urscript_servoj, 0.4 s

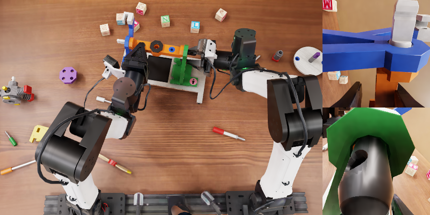R joints 7 122 63 31 -66 -39, 445 -39 118, 25 95 -19, 95 -21 22, 29. L joints -24 109 35 73 -12 -93, 448 94 161, 98 -20 -2, 3 3 100, 31. Camera 37 35 886, 30 0 -95, -1 -100 -1
servoj([0.1204, 2.1279, 1.1056, 0.5370, -1.1494, -0.6762]) # right
rq_move(178) # right
servoj([-0.4171, 1.9087, 0.6080, 1.2707, -0.2094, -1.6161]) # left
rq_move(172) # left

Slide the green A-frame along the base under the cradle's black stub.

servoj([0.1119, 2.1166, 1.0998, 0.5141, -1.1335, -0.6997]) # right
servoj([-0.4137, 1.9070, 0.6038, 1.2983, -0.2106, -1.5991]) # left
rq_move(169) # left
